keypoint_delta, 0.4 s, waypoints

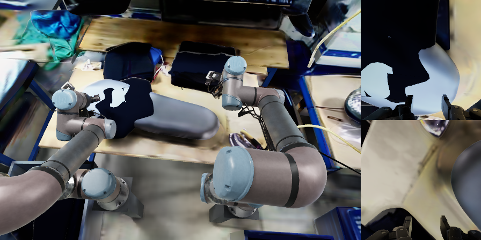R 230 839 653, 4 95 31, -86 19 -47, 46. L -443 862 618, -10 81 57, -96 7 -27, 46. Camera 1041, 2 86 51, 100 -2 0

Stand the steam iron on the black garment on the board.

R624514377494517451510503440
